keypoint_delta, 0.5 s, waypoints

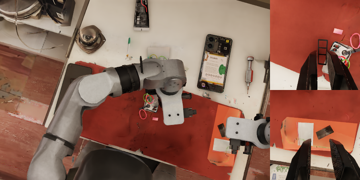R 249 857 51, -40 91 5, 16 1 99, 24. L 82 892 129, 0 96 -27, -99 -3 -11, 12. Camera 932, 0 98 19, 100 0 0

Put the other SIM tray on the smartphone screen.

R500500500501500500501500500 L501495501513502501497500499
